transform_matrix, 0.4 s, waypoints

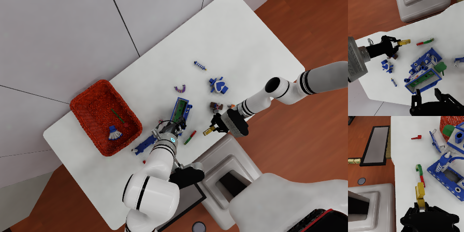R 291 -72 62, 0 50 -87, 100 -3 -1, 16. L 406 57 230, 24 -38 -89, 19 92 -34, 39. Camera 381 80 825, 8 -6 -100, -61 -79 0
right matrix: 0.029 1.000 0.005 0.291 0.865 -0.027 0.501 -0.072 0.501 -0.010 -0.865 0.062; gripper: 0.016
left matrix: -0.952 0.187 0.242 0.406 0.084 0.921 -0.381 0.057 -0.294 -0.343 -0.892 0.230; gripper: 0.039

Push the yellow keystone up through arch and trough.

right matrix: 0.365 0.914 0.179 0.311 0.809 -0.406 0.425 -0.055 0.460 -0.010 -0.888 0.063; gripper: 0.000
left matrix: -0.935 -0.205 0.288 0.396 -0.324 0.823 -0.467 0.070 -0.141 -0.530 -0.836 0.233; gripper: 0.038
